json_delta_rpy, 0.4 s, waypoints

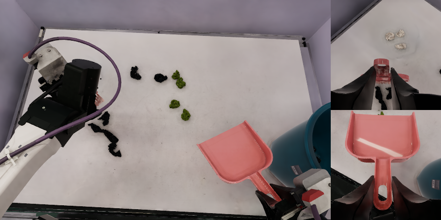R 144 -211 295, 74 38 -56, 47 -88 2, 25. L 399 289 221, 64 62 -45, 70 -72 0, 21. Camera 147 2 763, 34 1 -94, 4 -100 1

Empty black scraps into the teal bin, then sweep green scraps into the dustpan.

{"right": {"position": {"x": 5.8, "y": 53.1, "z": -36.0}, "rotation": {"roll": -0.3, "pitch": -1.8, "yaw": 7.1}, "grip": 0.00}, "left": {"position": {"x": 0.1, "y": -0.3, "z": -0.4}, "rotation": {"roll": 0.1, "pitch": -0.2, "yaw": 0.1}, "grip": 0.00}}
